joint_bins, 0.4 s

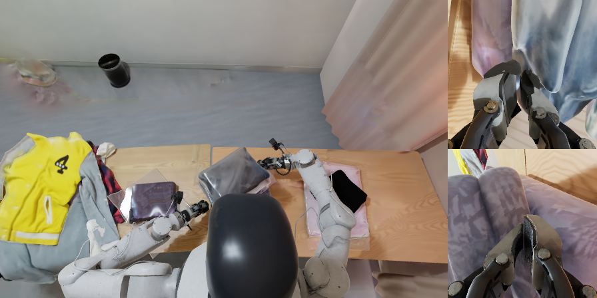R joints -30 -56 27 -46 38 -9 68, 512 -136 118, 11 89 -44, -5 -43 -90, 0. L joints 81 -23 -37 -116 -38 -5 -3, 309 127 112, 52 -73 -44, 26 -35 90, 0. Camera 77 26 1247, 42 1 -91, -1 -100 -1

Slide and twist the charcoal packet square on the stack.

124 131 128 117 127 132 121 0 123 118 129 131 131 135 128 0
